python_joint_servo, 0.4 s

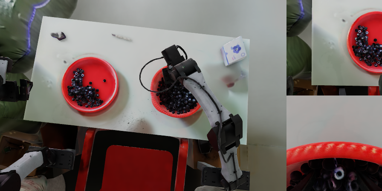R joints 35 135 122 -66 2 15, 420 -108 71, 18 7 -98, 34 -94 -1, 46. L joints 13 76 98 -84 5 11, 267 438 307, 47 2 -88, 3 -100 -1, 98. Camera 143 -10 1060, 17 2 -98, 11 -99 0
right.servo_j([0.607, 2.359, 2.136, -1.155, 0.042, 0.260])
right.gripper.move(0.046)
left.servo_j([0.234, 1.323, 1.704, -1.475, 0.090, 0.184])
left.gripper.move(0.098)

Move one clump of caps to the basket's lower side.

right.servo_j([0.609, 2.348, 2.128, -1.150, 0.050, 0.263])
right.gripper.move(0.041)
